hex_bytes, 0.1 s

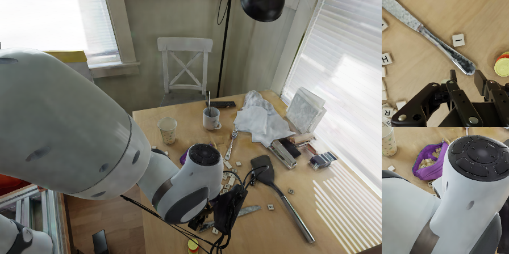R 48 673 251, 3 100 -1, -52 1 -85, 33. Camera 723, 1 70 72, 100 -1 0

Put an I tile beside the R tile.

8468038038008007BEA14
